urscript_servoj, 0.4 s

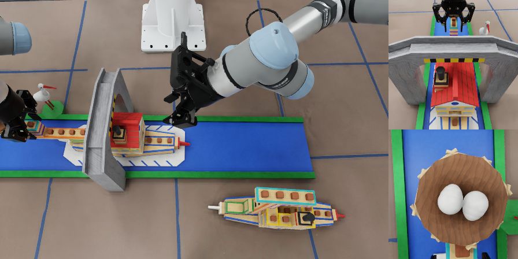R joints 55 -77 105 -88 125 140, 504 -415 119, 0 1 -100, -100 8 1, 57. L joints -47 -140 -77 -139 -138 7, 537 -26 246, -6 -63 -78, -100 9 0, 58. Camera 845 -9 791, -42 7 -91, 8 100 5
servoj([0.9589, -1.3435, 1.8397, -1.5427, 2.1825, 2.4427]) # right
rq_move(89) # right
servoj([-0.8169, -2.4430, -1.3455, -2.4243, -2.4143, 0.1166]) # left
rq_move(87) # left

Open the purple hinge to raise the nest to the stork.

rq_move(99) # right
servoj([-0.8192, -2.4410, -1.3460, -2.4251, -2.4155, 0.1173]) # left
rq_move(86) # left
